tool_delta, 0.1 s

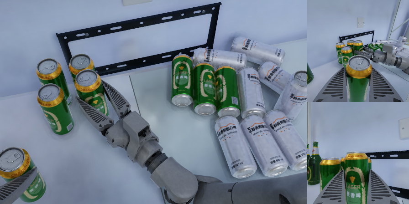R -162 705 526, -67 -11 73, 73 1 68, 70. L -282 639 288, 40 40 82, 90 -2 -43, 70. Camera 826, 0 82 58, 100 0 0

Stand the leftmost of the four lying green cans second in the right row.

R492493505500499500489 L500500500500500500459
